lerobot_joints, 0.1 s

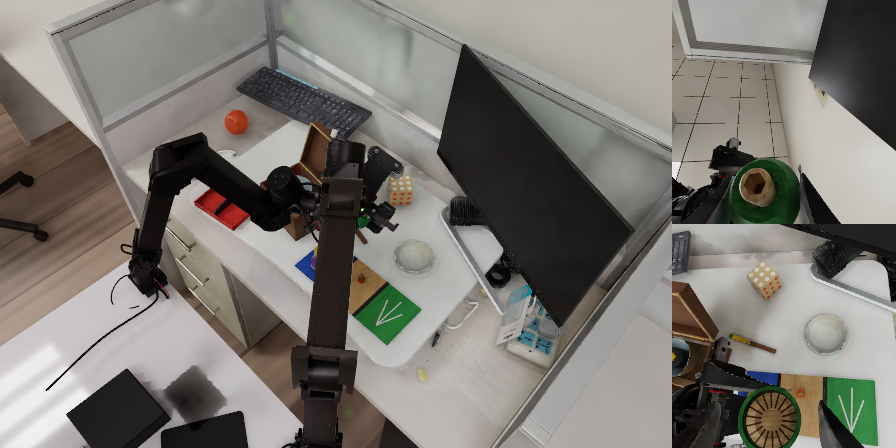R joints 40 95 112 -67 16 32, 350 -75 281, 63 20 -76, 9 -98 -18, 61. L joints -33 112 57 82 43 153, 343 -65 233, 18 -93 32, 98 13 -18, 41. Camera -150 -491 1063, 43 43 -79, 71 -70 0
{"right_j1.pos": 39.7, "right_j2.pos": 94.6, "right_j3.pos": 112.3, "right_j4.pos": -66.9, "right_j5.pos": 15.8, "right_j6.pos": 32.2, "right_grip.pos": 70, "left_j1.pos": -33.1, "left_j2.pos": 111.8, "left_j3.pos": 57.1, "left_j4.pos": 81.8, "left_j5.pos": 42.9, "left_j6.pos": 153.0, "left_grip.pos": 47}

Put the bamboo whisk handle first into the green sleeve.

{"right_j1.pos": 39.8, "right_j2.pos": 94.7, "right_j3.pos": 112.3, "right_j4.pos": -67.0, "right_j5.pos": 15.8, "right_j6.pos": 32.3, "right_grip.pos": 71, "left_j1.pos": -33.1, "left_j2.pos": 111.8, "left_j3.pos": 57.1, "left_j4.pos": 81.8, "left_j5.pos": 42.9, "left_j6.pos": 153.0, "left_grip.pos": 34}
